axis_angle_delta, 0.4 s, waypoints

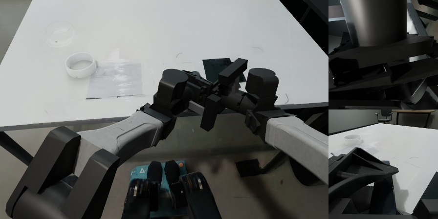R 534 -10 10, 56 77 -31, 80 -60 -4, 34. L 568 19 52, 76 -59 -26, -32 1 -95, 50. Camera 100 67 521, 59 5 -80, 13 -99 3

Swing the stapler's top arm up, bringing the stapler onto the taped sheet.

right position: -0.3 -0.1 -0.5; rotation: -0.13 0.99 -0.01 1.6; gripper: 0.0
left position: -0.4 0.4 -0.6; rotation: -0.97 0.23 0.01 0.4; gripper: 2.5
